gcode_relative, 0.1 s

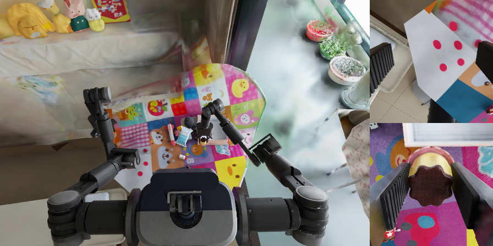R 505 -104 114, 0 0 -100, -4 -100 0, 38. L 457 430 312, -6 6 -100, 67 -73 -8, 74. Camera -98 -9 1417, 49 1 -87, -1 -100 -2

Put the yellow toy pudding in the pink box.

T1 G91 G1 X21.4 Y-38.6 Z-0.6 A-0.2 B0.1 C-4.8 S0.0
